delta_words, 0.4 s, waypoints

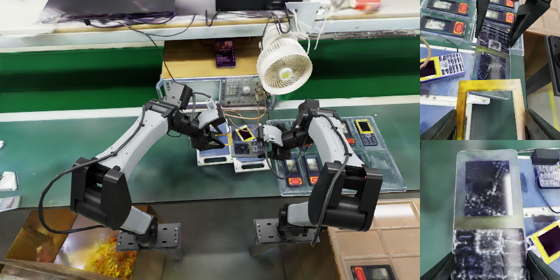R 159 691 377, -69 71 12, 0 -16 99, 54. L 18 633 382, 80 60 -2, 12 -20 -97, 53. Camera 842, -2 86 51, 100 2 0

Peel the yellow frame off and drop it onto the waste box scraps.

R right 44 tipnear 1 cw 7 tipleft 1 close 41 L left 63 down 6 near 3 tipaway 2 ccw 6 tipleft 6 close 2
